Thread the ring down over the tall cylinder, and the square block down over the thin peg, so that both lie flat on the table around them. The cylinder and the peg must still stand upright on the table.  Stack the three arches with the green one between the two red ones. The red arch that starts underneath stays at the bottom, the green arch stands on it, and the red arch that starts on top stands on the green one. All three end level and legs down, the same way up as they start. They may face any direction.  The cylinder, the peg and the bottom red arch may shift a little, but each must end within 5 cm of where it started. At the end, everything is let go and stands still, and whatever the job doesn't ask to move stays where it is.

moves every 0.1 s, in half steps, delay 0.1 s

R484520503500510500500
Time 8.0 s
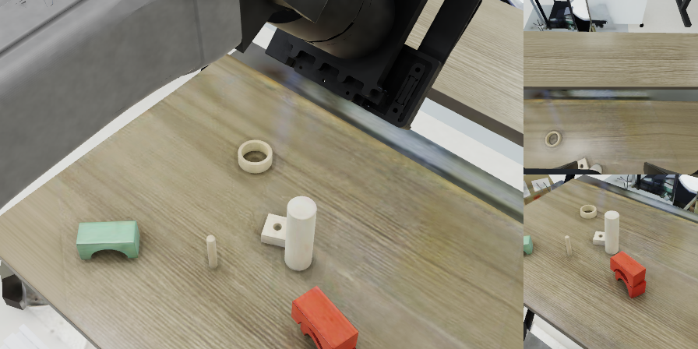C550 R525596352547569555576500435074

R467538509500522502500
R453562508500536504492
R452578502497548506492
R462588497493558507500
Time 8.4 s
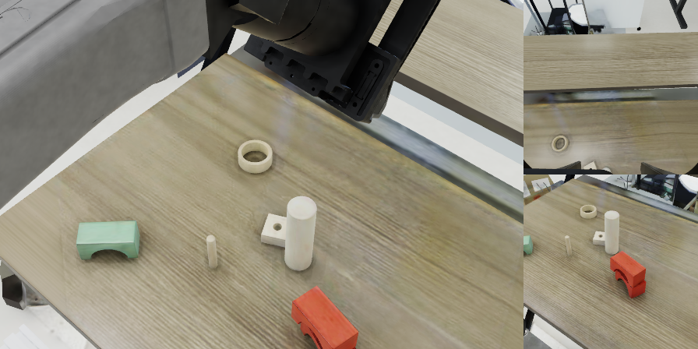C550 R519599356551567553572501430066

R469588495490564505500
R476582496492566503493
R477582494492568503493
R480568498496566500500
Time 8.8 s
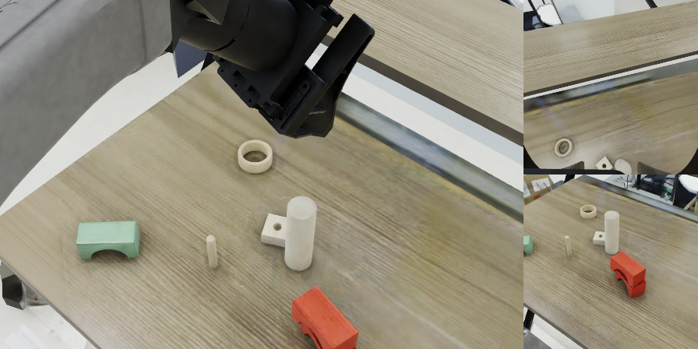C550 R512607359561569538552501415059

R483552508504566498500
R483546514506564495494
R481542518509564493494
R480548520509564493494
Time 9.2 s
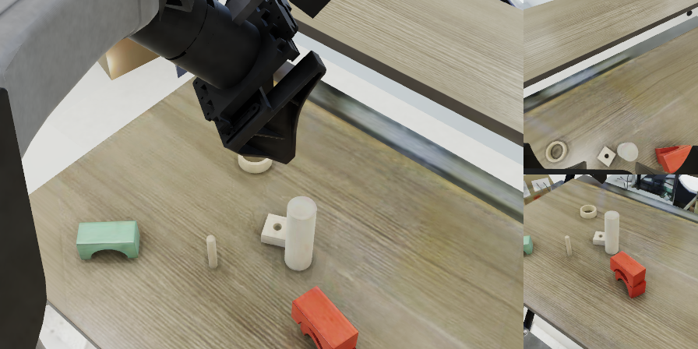C550 R506616359569571517526497404053

R478554520509562493500
R474560524511562493500
R474562524513558493500
R482548522515544493500
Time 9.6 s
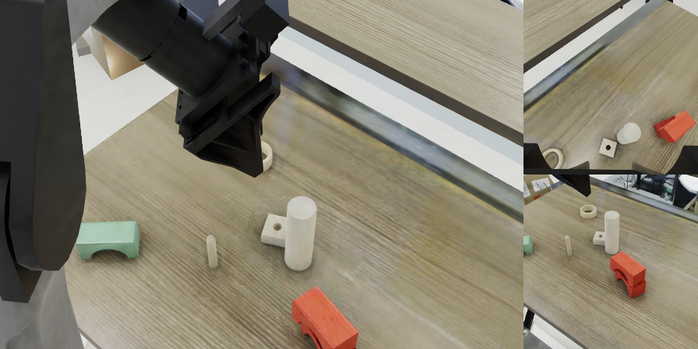C550 R501624361572569495498495400048

R491546513512536495500
R496544502506528495500
R496548498500522498500
R493548493496518500500
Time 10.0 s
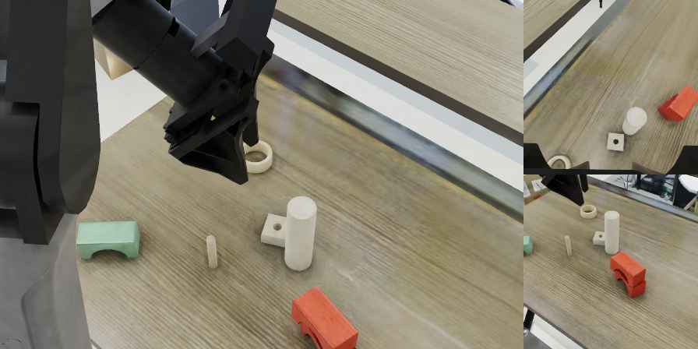C550 R499630364572569487480502402048

R493542491494514501500
R491538489494512501500
R495538486492508503500
R497538486492504503500
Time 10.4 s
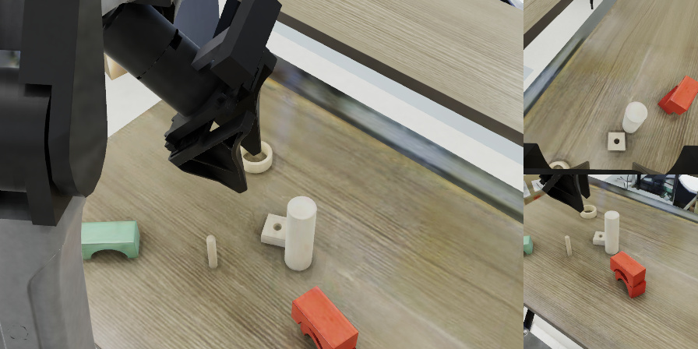C550 R500633364571568483473504404048

R499540484490502503500
R500544480490502503500
R500542476486502503500
R498538476486502503500
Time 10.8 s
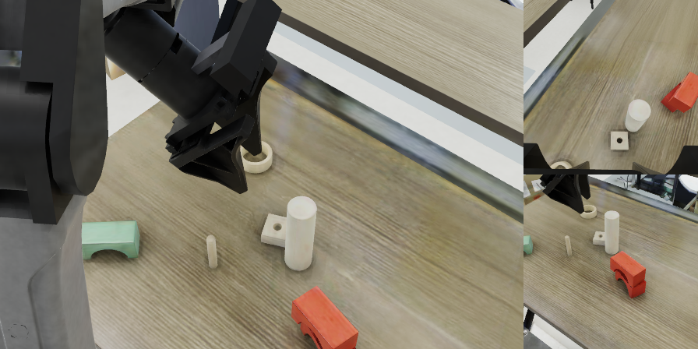C550 R500635365571568484473506404048

R498534476486502503500
R498534476486502503500
R498534476486502503500
R498534476486502503500
R498528482488502503500
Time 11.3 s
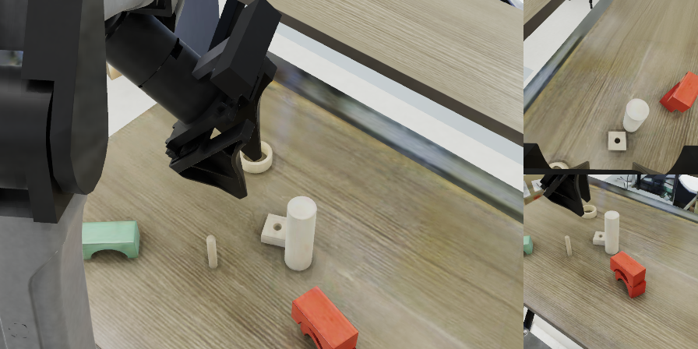C550 R500636364571568482473503404048

R499516490494502503500
R499506494
hold
hold
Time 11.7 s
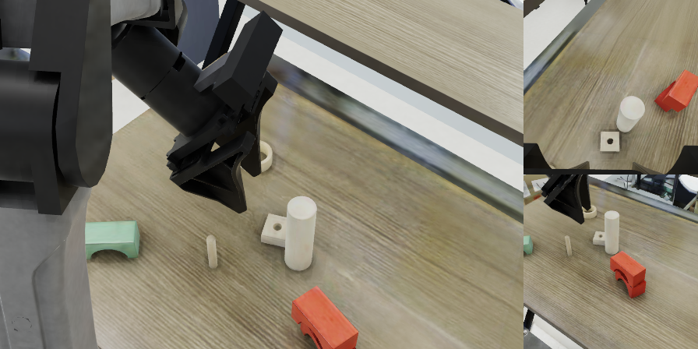C550 R499639362570568479472499404048

hold
hold
R516516499
R530532495
R525526492
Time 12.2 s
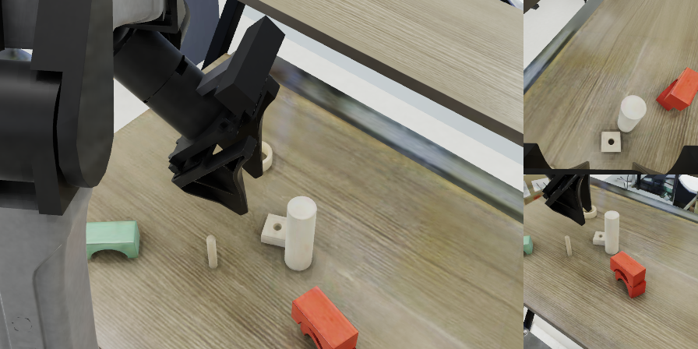C550 R501641362570568480471502404048

R519528488494494499500
R514532495494492499500
R515534491494494501500
R517528490492494499500
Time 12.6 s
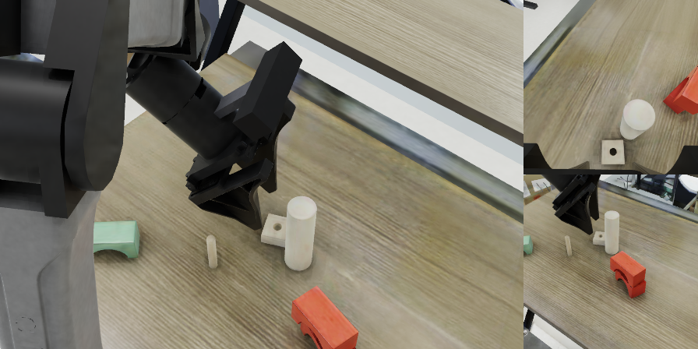C550 R504647361570569481470504405048

R513524491492494499500
R507516493492494499500
R506514495492494499500
R506514497494496499500
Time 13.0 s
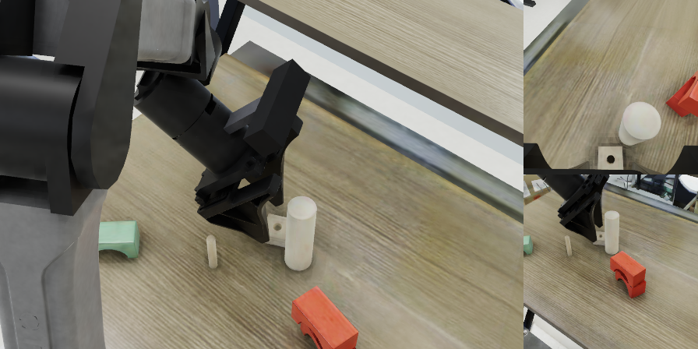C550 R505650360569569480470502405048

R504518498494496499500
R504520496494496499500
R504516498496496498500
R504510498496496498500
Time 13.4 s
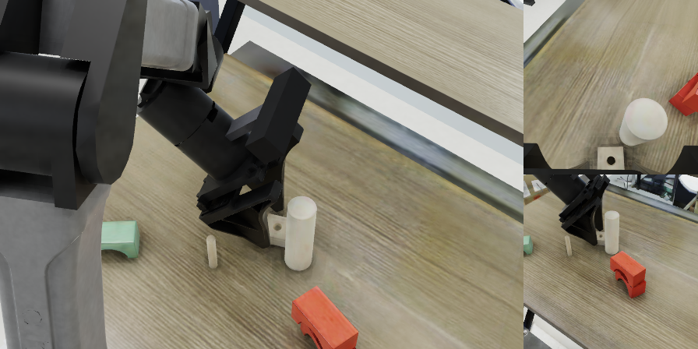C550 R506653360569569480470502404048

R504504498496496498500
R502502498494496499500
R502502498494496499500
R502502500496496498500
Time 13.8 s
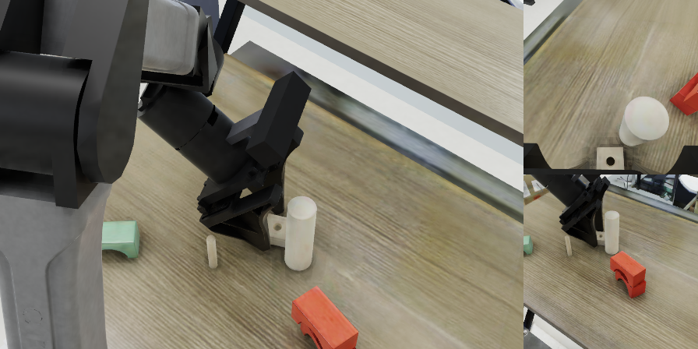C550 R506654360569569480470502404048

R504498500
hold
hold
hold
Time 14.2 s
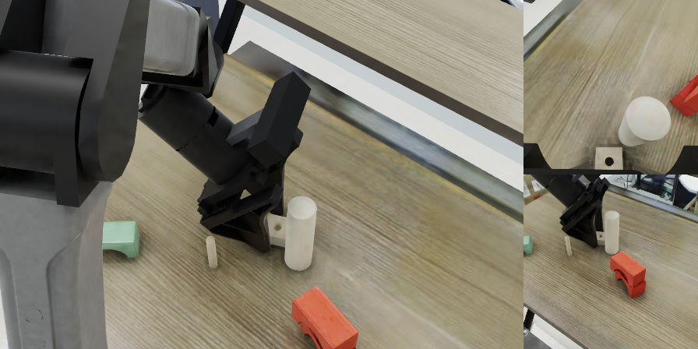C550 R506654360569569480472500404048

hold
hold
hold
hold
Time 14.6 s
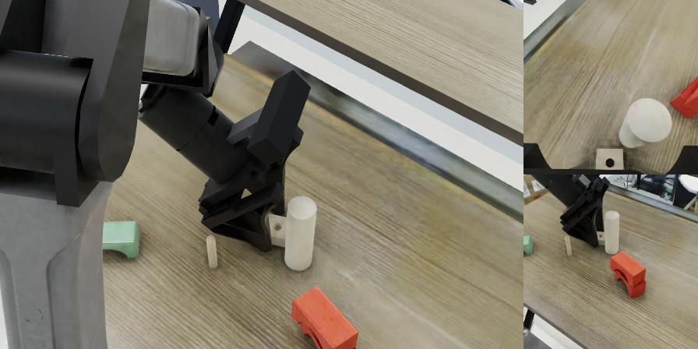C550 R506654360570568480472500404048

R500500500500500500468
R500500500500500500468
R500500500500500500483
R498500500500500500491
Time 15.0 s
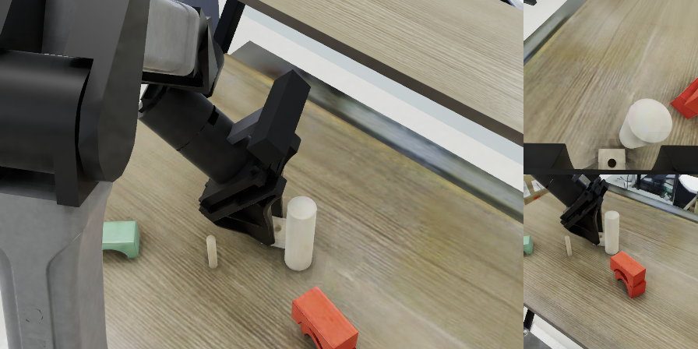C550 R506654360570568480472500404026

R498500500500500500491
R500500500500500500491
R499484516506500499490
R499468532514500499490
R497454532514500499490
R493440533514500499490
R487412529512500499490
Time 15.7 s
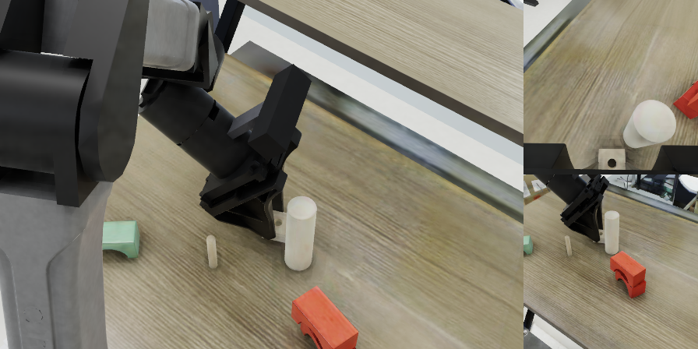C550 R506652361570568480472501404026

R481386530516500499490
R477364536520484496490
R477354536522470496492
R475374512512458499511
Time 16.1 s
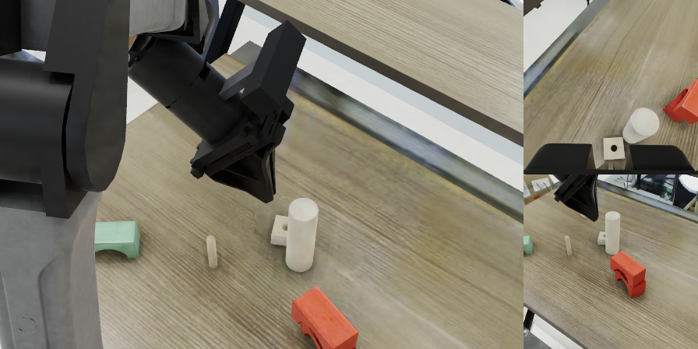C550 R504640363571568483475501403012

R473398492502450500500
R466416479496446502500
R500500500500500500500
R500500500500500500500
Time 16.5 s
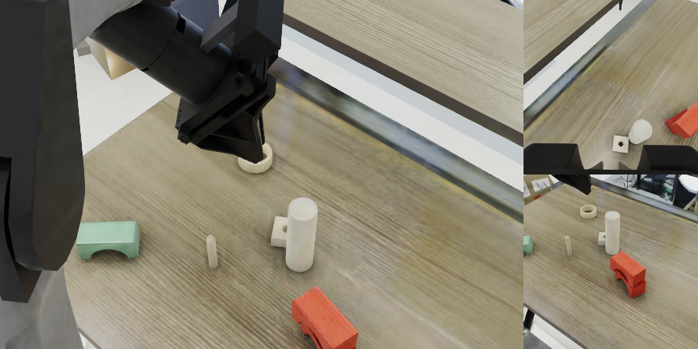C550 R502625363573568500495505400017

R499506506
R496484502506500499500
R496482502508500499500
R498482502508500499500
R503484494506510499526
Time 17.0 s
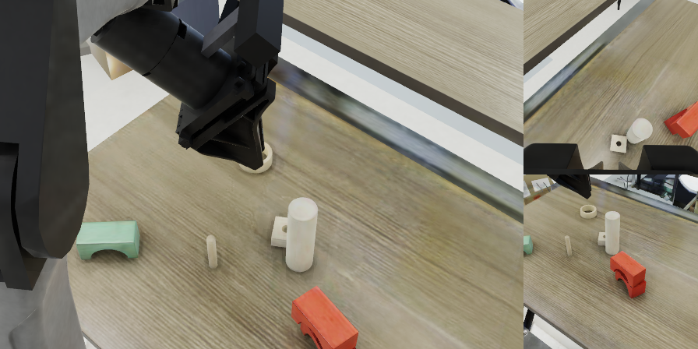C550 R502628363573568497494502400017

R507484487504518500526
R511484485504524500513
R514484501508522499500
R511496511510516499500
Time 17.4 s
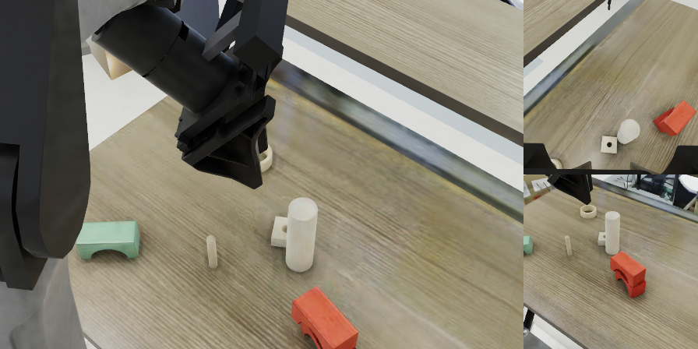C550 R503626360573568491488500401043

R505506512508508499500
R503510510506504499500
R503516506
R502516502
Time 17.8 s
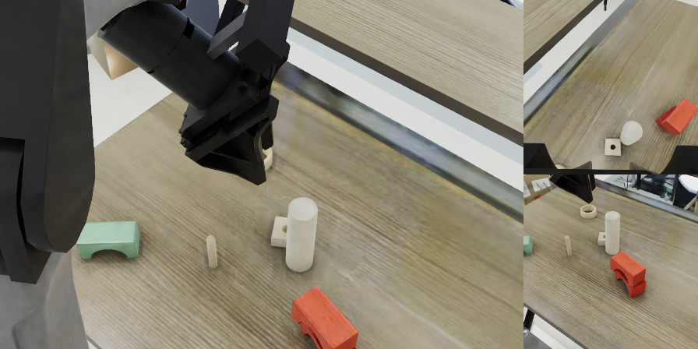C550 R503627361573568491485504401042

R500514496
R500510498
R500508498
R502508498
R500508498
R500508498
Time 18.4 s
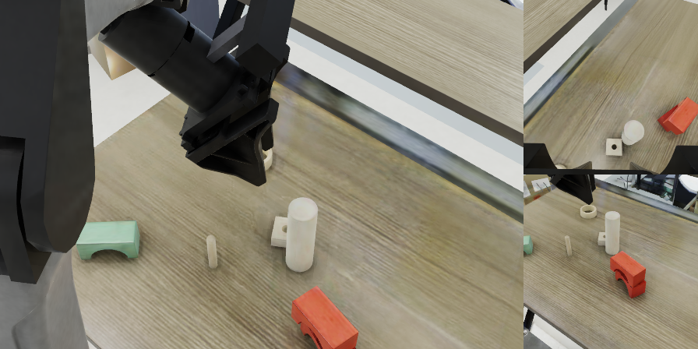C550 R503627361573568491484504401042

R500508500
R500504500
hold
hold
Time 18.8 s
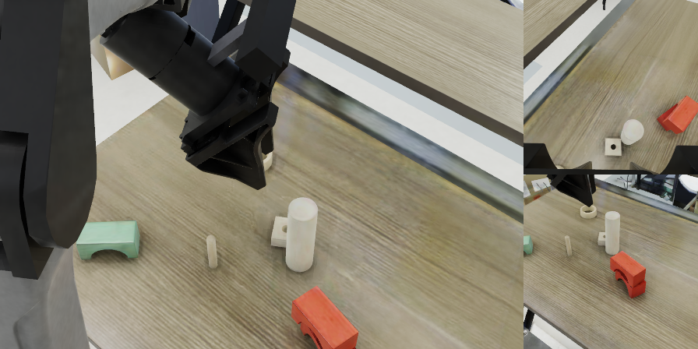C550 R503628361572568490483503401042

hold
R504518500496500500500
R506538497492500501500
R510558495490498501500
R511568493492498501500
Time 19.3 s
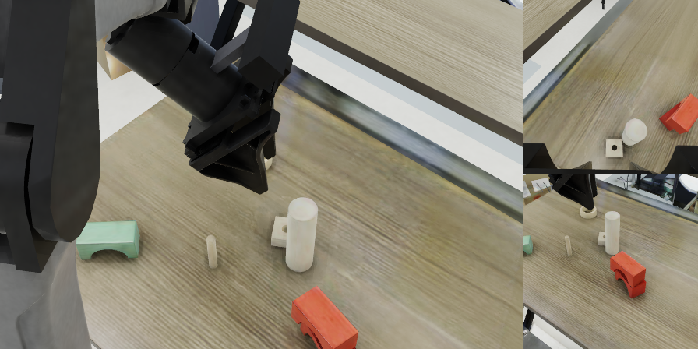C550 R504632361572568489483503402042

R511566491494498501500
R511560489492498501500
R505540490492496501500
R505534492492496501500
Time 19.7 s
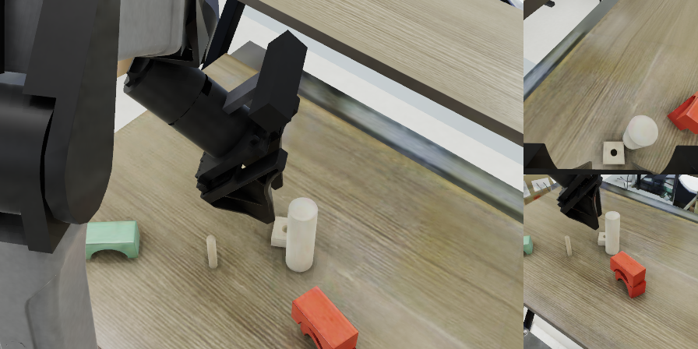C550 R506644360572568488481503402042

R506530495494496501500
R506528495494496501500
R503526494494496501500
R502520496494496501500
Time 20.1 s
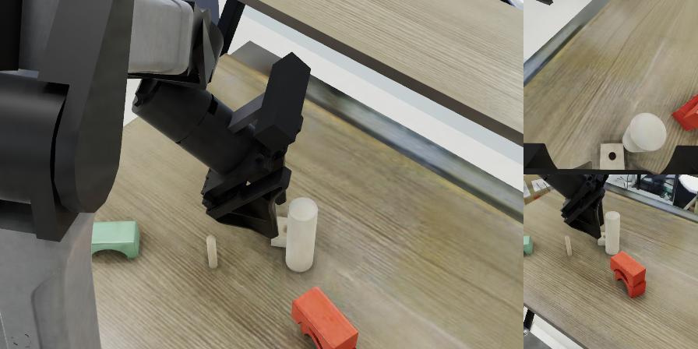C550 R507649360572568488481502402042

R504518496494496501500
R504514496496496500500
R504514496
R502514496
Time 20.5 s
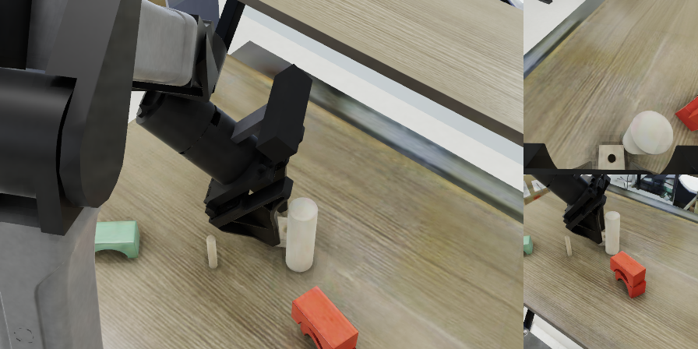C550 R508652360572568488481503402042

R502516498
R502512498
R500506498
R500502498
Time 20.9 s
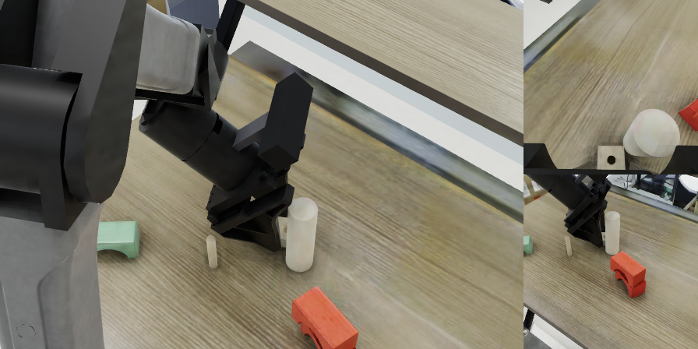C550 R508654360572568488481502402042

hold
hold
R500500498496498500474
R500500498496498500474
R500500500498500500488
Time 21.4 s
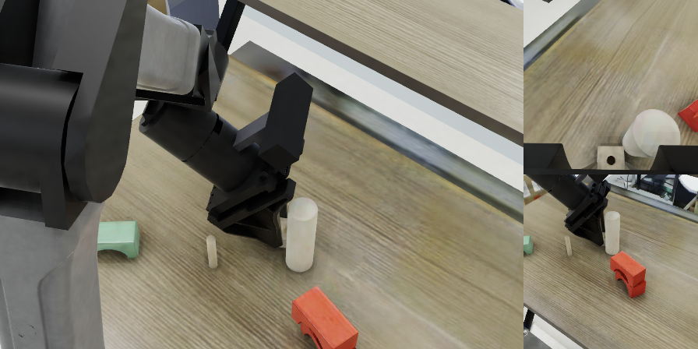C550 R508654359572568488482501402027

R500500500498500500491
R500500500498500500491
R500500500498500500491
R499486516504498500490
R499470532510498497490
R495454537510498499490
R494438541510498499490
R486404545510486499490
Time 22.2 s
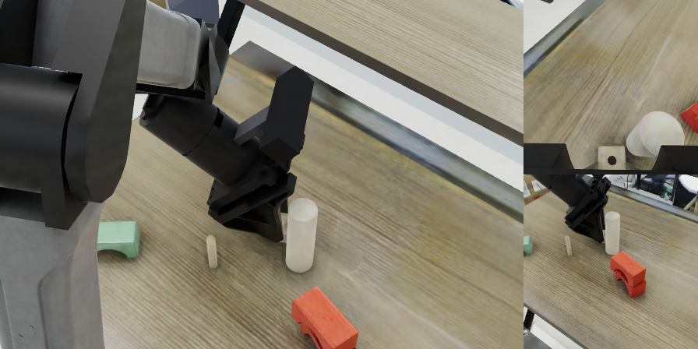C550 R508652361572568488482502402026

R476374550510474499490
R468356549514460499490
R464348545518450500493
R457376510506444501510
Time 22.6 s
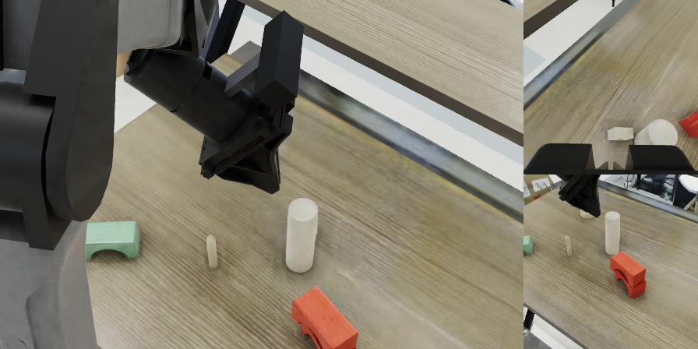C550 R506638365573568497493503400012

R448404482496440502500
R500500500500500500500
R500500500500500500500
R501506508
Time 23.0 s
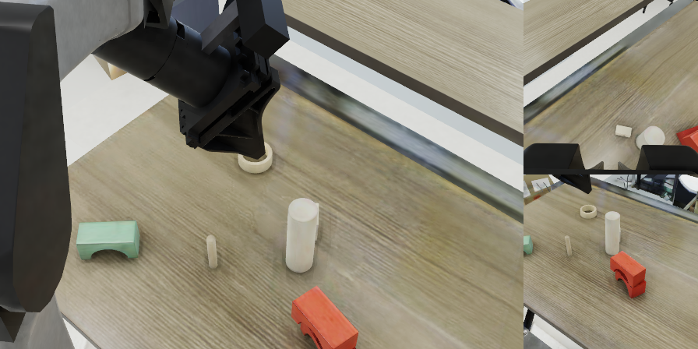C550 R503628365573567510511503401016

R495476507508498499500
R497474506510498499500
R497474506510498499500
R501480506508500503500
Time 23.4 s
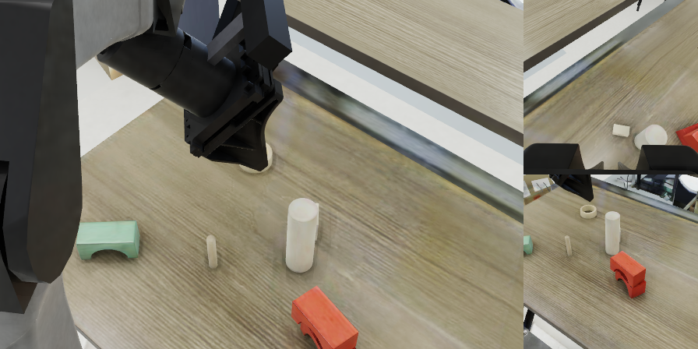C550 R503630365573568508509501400016

R516494505503504516500
R536516503497510532500
R555538505494514549500
R561558505493514563500
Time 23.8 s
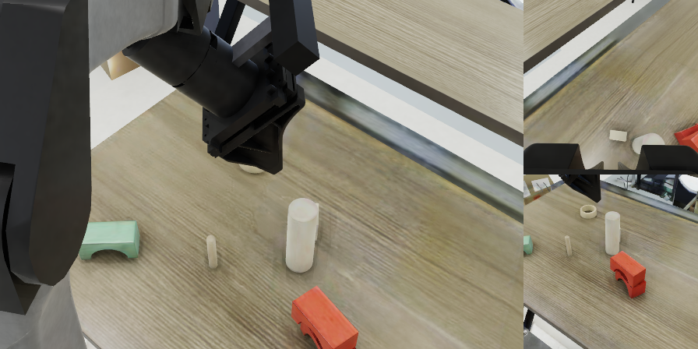C550 R508631364568573503503502400016

R556568499496512573500
R548558502504510572500
R535542509513506561500
R515524515516500547500
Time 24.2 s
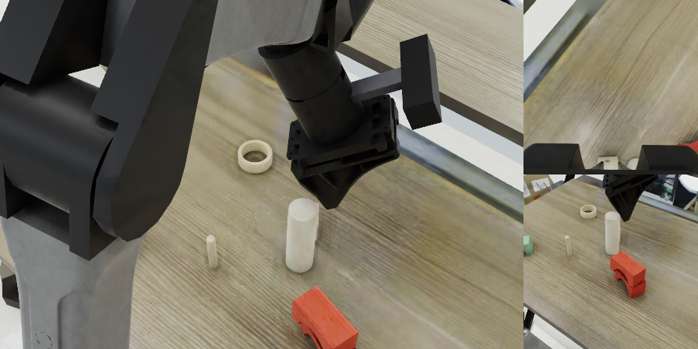C550 R522642360541591492488496401016

R496508518513496529500
R488498521510492517500
R490494521507494511500
R493494517505496508500
